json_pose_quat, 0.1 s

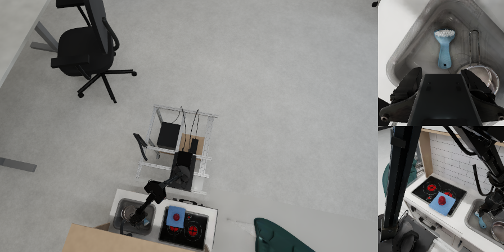R 274 -196 104, 1 0 -100, 62 -78 0, 51. Camera 110 68 1434, -32 -6 -94, -17 99 0
{"arm": {"position": [0.274, -0.196, 0.104], "rotation": [0.000, -0.944, -0.331, -0.004], "gripper": 0.051}}

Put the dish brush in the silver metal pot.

{"arm": {"position": [0.272, -0.196, 0.108], "rotation": [-0.001, -0.943, -0.333, -0.004], "gripper": 0.052}}
